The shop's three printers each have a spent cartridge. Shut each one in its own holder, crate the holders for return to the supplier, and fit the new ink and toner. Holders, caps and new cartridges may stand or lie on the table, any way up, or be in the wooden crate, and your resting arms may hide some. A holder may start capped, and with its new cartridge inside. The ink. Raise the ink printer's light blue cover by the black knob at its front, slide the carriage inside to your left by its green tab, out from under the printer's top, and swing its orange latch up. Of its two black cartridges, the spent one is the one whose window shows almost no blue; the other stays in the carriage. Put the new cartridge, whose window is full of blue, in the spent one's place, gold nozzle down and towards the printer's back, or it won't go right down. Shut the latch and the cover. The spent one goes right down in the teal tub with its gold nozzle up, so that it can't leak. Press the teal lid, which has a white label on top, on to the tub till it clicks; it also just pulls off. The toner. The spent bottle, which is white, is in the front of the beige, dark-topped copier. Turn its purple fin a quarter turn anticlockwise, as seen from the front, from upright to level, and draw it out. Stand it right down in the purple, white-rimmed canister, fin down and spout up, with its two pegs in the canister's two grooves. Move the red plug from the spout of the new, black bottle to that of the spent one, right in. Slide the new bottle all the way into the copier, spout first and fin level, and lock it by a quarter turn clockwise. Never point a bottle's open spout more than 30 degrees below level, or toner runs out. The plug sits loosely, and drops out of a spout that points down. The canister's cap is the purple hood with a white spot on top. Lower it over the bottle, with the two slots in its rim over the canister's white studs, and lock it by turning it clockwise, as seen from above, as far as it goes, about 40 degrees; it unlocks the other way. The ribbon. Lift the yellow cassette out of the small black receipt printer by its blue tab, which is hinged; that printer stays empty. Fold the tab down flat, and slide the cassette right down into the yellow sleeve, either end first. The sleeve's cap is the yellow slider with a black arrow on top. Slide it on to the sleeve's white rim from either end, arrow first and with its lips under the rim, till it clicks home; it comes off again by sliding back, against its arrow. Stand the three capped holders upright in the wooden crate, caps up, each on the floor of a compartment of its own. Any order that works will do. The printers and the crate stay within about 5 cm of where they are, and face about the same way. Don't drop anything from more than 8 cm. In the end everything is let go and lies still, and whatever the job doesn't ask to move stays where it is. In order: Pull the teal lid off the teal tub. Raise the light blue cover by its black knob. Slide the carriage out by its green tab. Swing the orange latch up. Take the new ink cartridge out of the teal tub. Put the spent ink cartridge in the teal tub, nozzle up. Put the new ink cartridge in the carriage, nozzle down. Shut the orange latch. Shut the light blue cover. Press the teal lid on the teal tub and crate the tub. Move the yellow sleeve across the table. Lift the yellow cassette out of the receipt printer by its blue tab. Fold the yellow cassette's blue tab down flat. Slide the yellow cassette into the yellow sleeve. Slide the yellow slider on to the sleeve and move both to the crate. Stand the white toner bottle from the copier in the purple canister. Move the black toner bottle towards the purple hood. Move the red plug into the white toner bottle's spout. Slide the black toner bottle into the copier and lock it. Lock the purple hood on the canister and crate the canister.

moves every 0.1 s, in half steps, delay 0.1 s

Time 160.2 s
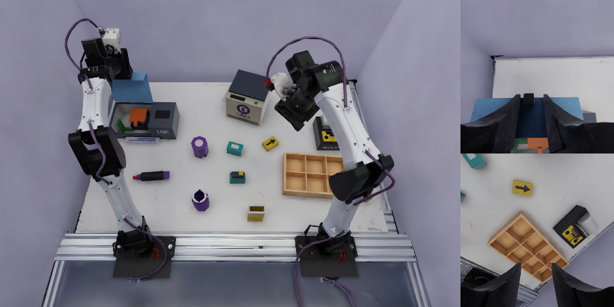C562 R553680372496596529569482570047 L401685440502552586600500497033

L491498503501498501490
L491498503501498501490
L491498503501498501490
L491498503501498501490
L493498501501500501490
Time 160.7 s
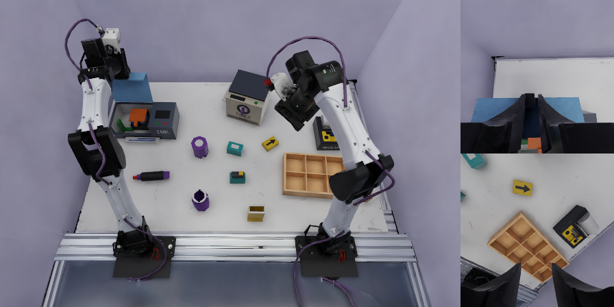C562 R553680372496596529569482570047 L401685440502551586600500498016

L497500503501500501493
L499500501501500501495
L499500501501500501495
L496498481500500500505
L495494463
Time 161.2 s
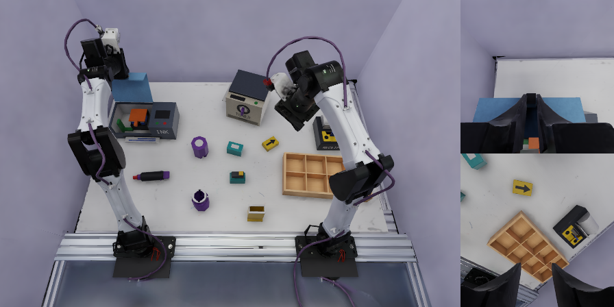C562 R553680372496596529569482570047 L400685440501551586600501498014

L495496442496500501500
L494500426492500500500
L494506418489498500500
L495514416487498498500
L495522419487498498500
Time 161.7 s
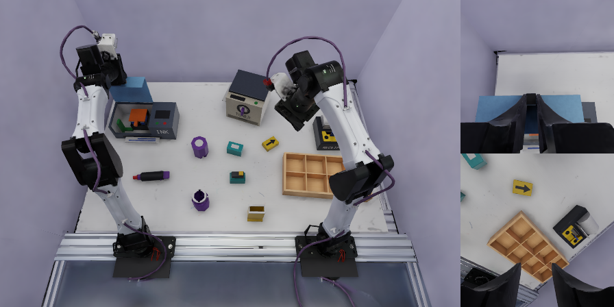C562 R553680372496596529569482570047 L400683431502550586600501497014

L495528419487498498500
L495534422487498498500
L495540422486498500500
L495548425486500500500
L497552426486500500500
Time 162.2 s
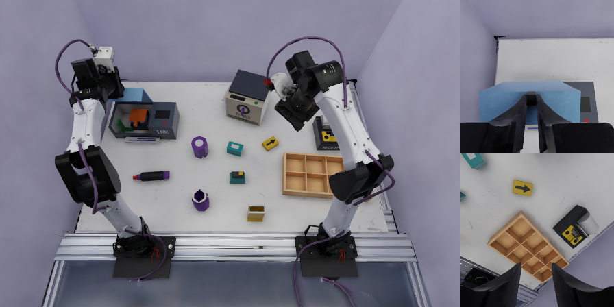C562 R553680372496596529569482570047 L399686418501553585600501498014

L496558429486500497500
L498564431484498498500
L498568433484500498500
L498574436484498498500
L498578439484500498500
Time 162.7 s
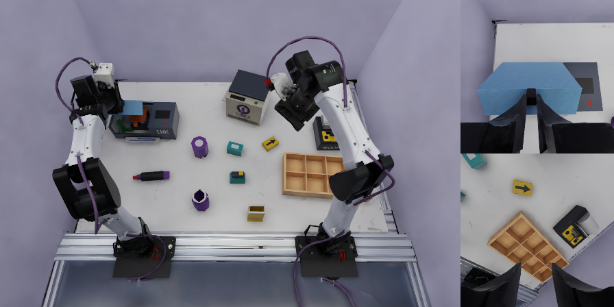C562 R553680372496596529569482570047 L399692406501554584600501498014

L499582443486500497500
L499588449484500498500
L499592452484500498500
L498594458484500498500
L498598460484500498500
